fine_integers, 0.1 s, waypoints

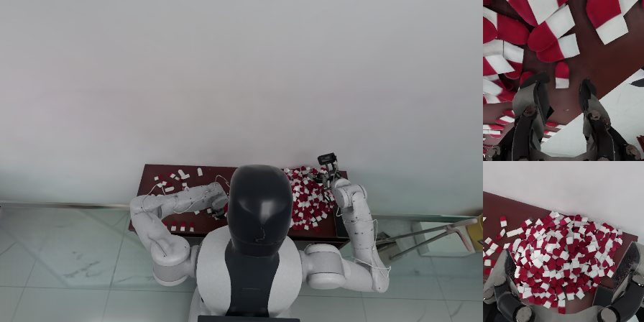R 457 -337 315, 79 23 -57, 30 -95 3, 120. L 330 136 30, -1 -1 -100, -86 -52 2, 33. Camera -186 40 1403, 53 -1 -85, 3 -100 3
45734,-33652,31478,-26560,-4245,-13923,12020,32975,13550,3032,27204,-15371,-52,3325

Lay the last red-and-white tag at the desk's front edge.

45734,-33652,31478,-26560,-4245,-13923,12020,33330,13337,3140,27173,-15589,-37,3340
